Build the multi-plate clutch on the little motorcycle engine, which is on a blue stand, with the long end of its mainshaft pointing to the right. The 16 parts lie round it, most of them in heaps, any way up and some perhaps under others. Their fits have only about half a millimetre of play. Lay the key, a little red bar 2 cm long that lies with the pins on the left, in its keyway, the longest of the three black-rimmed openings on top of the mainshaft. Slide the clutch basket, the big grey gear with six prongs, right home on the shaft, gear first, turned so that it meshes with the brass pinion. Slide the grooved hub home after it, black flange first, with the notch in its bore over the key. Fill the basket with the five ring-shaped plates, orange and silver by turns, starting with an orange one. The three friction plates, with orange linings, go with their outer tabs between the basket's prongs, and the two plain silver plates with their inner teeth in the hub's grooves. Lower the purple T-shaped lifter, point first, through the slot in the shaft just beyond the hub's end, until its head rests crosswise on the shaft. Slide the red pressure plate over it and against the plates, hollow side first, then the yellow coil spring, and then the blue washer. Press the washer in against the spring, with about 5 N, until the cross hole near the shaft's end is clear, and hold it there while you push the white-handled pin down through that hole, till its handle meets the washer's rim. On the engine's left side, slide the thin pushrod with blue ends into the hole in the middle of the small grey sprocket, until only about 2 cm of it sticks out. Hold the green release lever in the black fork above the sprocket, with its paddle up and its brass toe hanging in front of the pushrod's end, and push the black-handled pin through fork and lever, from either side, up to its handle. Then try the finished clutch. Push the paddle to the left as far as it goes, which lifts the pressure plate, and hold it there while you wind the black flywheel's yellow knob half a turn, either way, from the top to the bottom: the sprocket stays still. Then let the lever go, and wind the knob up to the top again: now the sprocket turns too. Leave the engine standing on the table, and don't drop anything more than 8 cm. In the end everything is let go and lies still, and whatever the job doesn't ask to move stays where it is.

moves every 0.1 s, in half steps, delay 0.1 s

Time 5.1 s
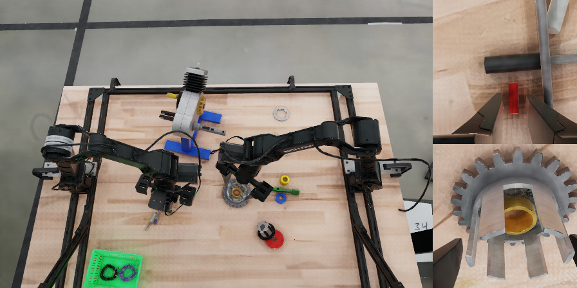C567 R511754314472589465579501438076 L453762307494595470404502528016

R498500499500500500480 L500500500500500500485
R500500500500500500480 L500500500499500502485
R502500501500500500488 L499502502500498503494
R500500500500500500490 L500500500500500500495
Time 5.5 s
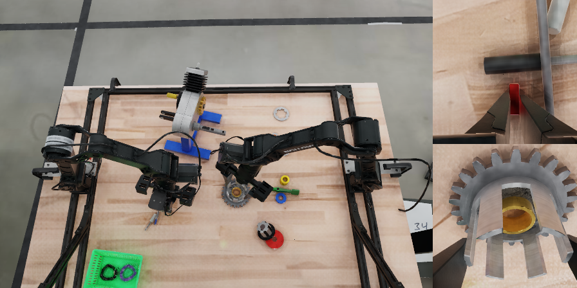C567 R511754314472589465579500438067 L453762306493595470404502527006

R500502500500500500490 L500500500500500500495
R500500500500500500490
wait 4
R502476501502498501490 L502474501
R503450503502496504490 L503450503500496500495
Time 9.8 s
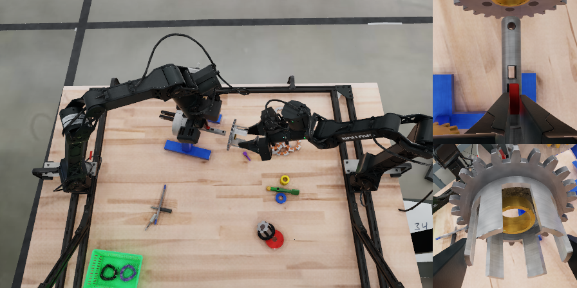C567 R514725349407537503522549584067 L487721356530595491473499404006

hold
hold
hold
hold
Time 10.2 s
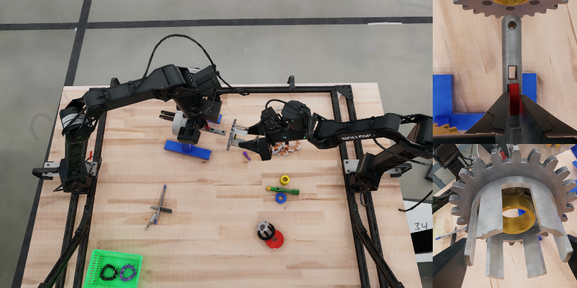C567 R514725349407537503522549584067 L487722356530595491473500404006

L500496500
L499494502
hold
hold
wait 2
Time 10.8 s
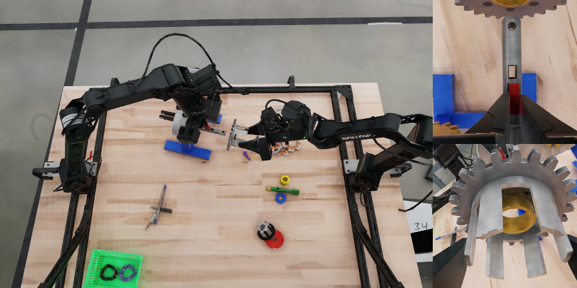C567 R514725349407537503522549584067 L487721356530595491473500404006

L498502499497500500495
L500500500
L499502502497502500495
L500502500
L499504502
L500506500
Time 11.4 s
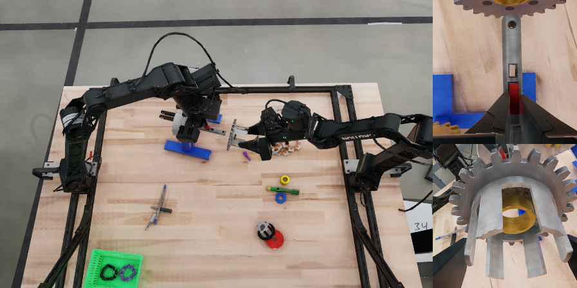C567 R514725349407537503522549584067 L487721357530595490472499404006

L500506500
hold
hold
hold
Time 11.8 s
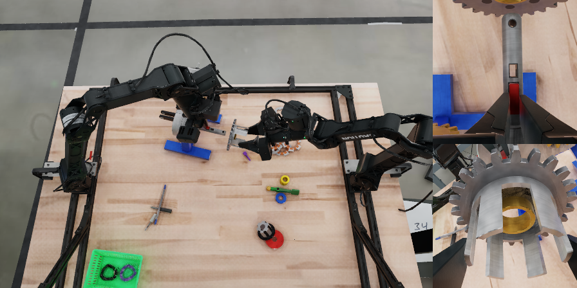C567 R514725349407537503522549584067 L487722357530595490472498404006

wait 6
L500500500500500500514
L500498500500500500508
L500498500500500500505
hold
hold
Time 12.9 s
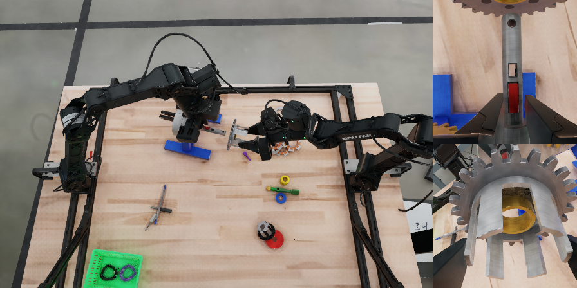C567 R514725349407537503522549584067 L487722357530595489472498404014

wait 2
L500490500
L500476500
L500480500
L500494500
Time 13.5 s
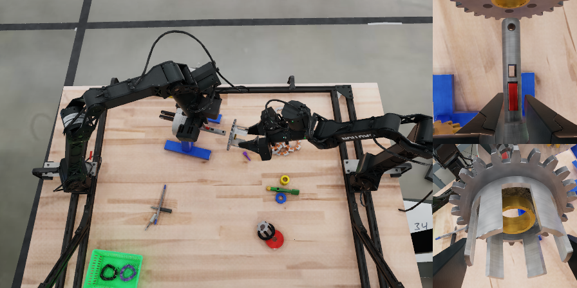C567 R514725349407537503522549584067 L487719357530595489472498404014

hold
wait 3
L490484481503514500500
L483468465508528496500
L470476427515556495506
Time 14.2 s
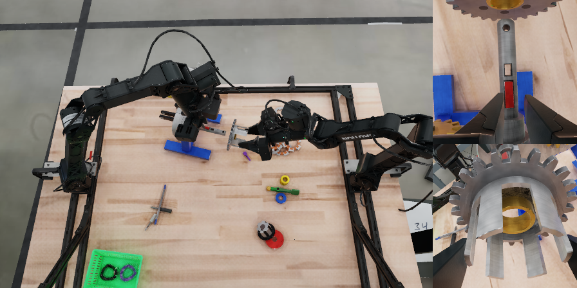C567 R514725349407537503522549584067 L486717355530595489467499406014

L457492406522576493506
L444512392522588493508
L439518396523590491505
L432534401522588490507
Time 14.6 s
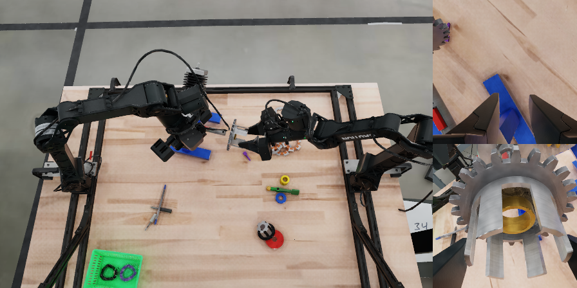C567 R514725349407537503522549584067 L476716336529595485424513436022

L429544401522588490505
R483500504 L427558407520586488507
R467500508501498498490 L425562412520586486505
R458498512 L423574421519582487507
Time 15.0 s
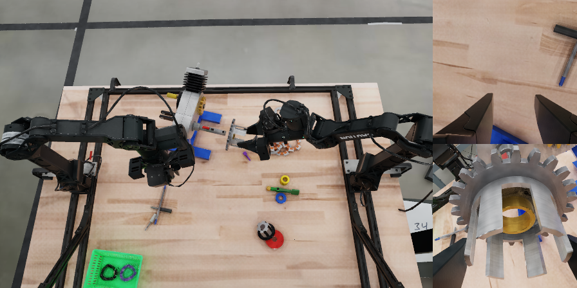C567 R512725350407537503522549584067 L461725317526595481403525494030

R457498513 L424578425519580487505
R457500511 L429582435516574487506
R457498511 L433582443514568486500
R474498509 L451564461511548491500
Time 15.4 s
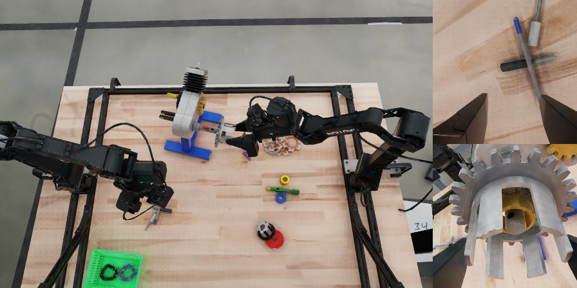C567 R504725352407538502522549585067 L446740303523595477418532547038

R492500504 L467546474508532494500
L485520490503516497500
L494506498
hold
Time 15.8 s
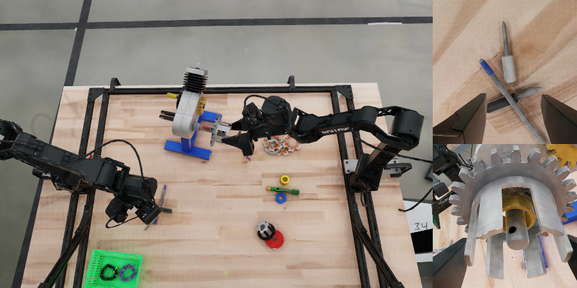C567 R502724353407538502522548585067 L440748299522595477431532564039

hold
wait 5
R496500502498502499490
R492502504
R492502504
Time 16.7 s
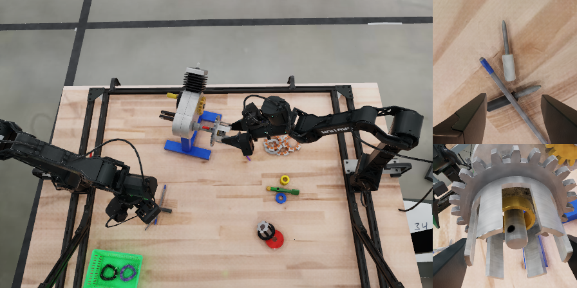C567 R501725353408538502523549584067 L440748299522595476431532564039

R493500502
R492500504
R487496502
R490498502
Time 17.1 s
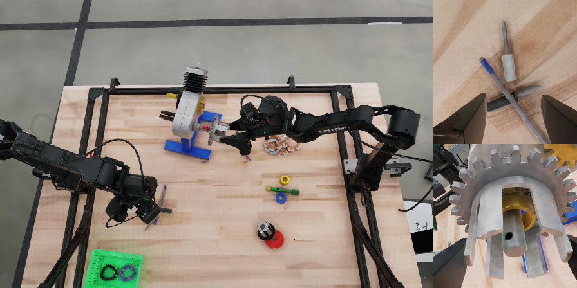C567 R500725353408539503523549584067 L440748299522595476431532564039

R490498502
R490498502
R490498502
R490500502
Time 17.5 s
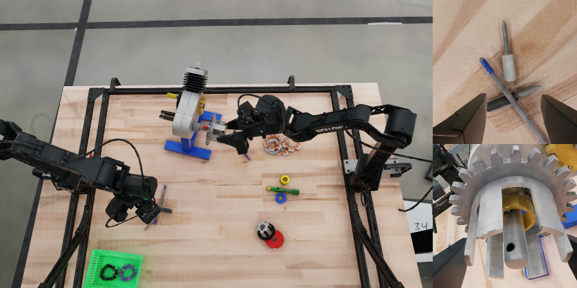C567 R498725354408539503523549584067 L440748299522595476431532564039

R490498502
R490498502
R490500502
R490498502
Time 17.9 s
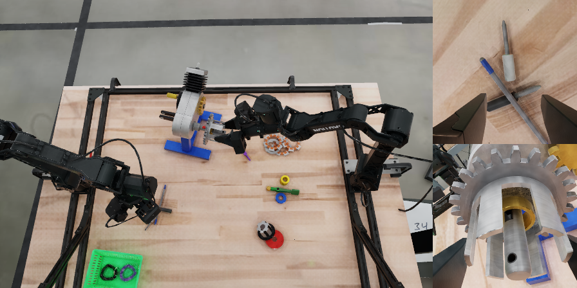C567 R496725354408539503523549584067 L440748299522595476431532564039

R490500502
R490500502
R489500504
R490498502
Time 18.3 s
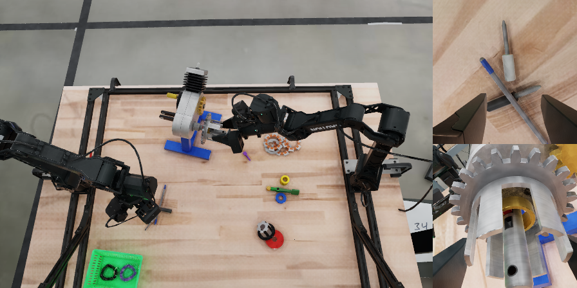C567 R494725355408539503523549584067 L440748299522595476431532564039

R492498501
R492498501
R489500504
R490498502
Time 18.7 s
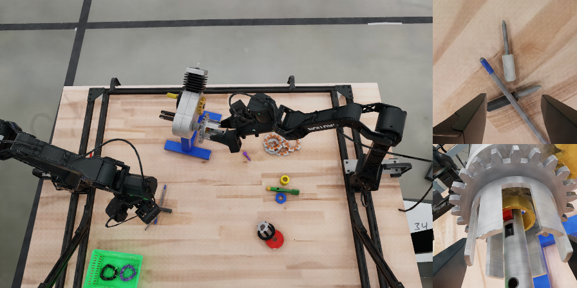C567 R492725355408539503523549584067 L440748299522595476431532564039

R490498502
R490498502
R490500502
R493500502
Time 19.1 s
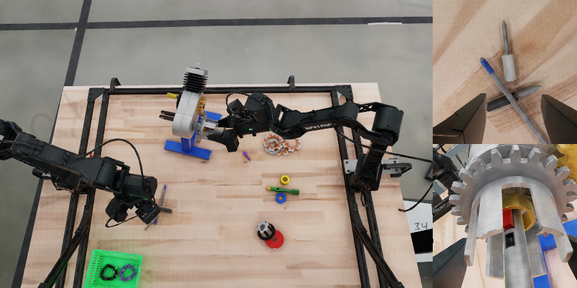C567 R491725356408539503523549584067 L440748299522595476431532564039

R493498502
R500500500
R500500500
hold
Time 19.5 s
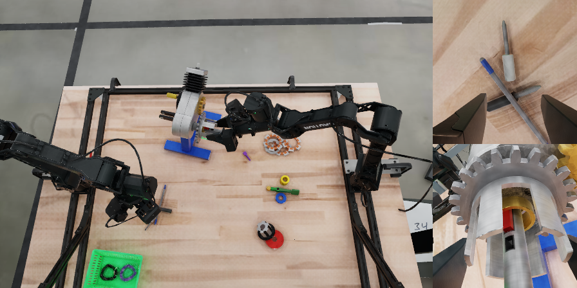C567 R490725356408539502523549584067 L440748299522595476431532564039

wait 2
R502498501
R504500498
R506500500
hold
